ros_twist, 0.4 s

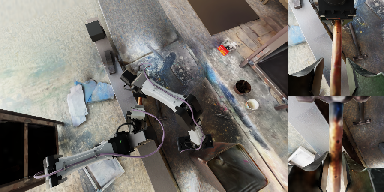R 308 52 467, 29 -6 -96, -18 -98 1, 24. L 176 78 552, 88 -13 -46, -17 -98 -6, 44. Camera 40 44 1271, 31 -1 -95, -9 -100 -1

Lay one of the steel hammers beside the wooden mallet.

right_twist: {linear: {x: 0.000, y: 0.000, z: 0.000}, angular: {x: 0.00, y: 0.00, z: 0.00}}
right_gripper: {position: 0.000}
left_twist: {linear: {x: 0.010, y: -0.017, z: -0.018}, angular: {x: 0.03, y: 0.05, z: -0.03}}
left_gripper: {position: 0.044}
